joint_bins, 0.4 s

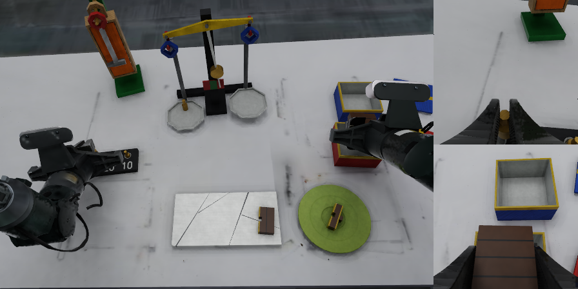R joints 18 86 -25 51 -17 -33, 333 -250 80, 71 -2 -70, -9 -99 -6, 46. L joints -14 105 -15 -21 -57 -5, 342 287 62, 86 12 -49, 14 -99 2, 8. Camera 17 -2 569, 52 5 -85, -2 -100 -7

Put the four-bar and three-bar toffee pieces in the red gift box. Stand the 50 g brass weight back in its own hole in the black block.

128 128 128 127 128 129 92 128 128 128 128 128 128 0
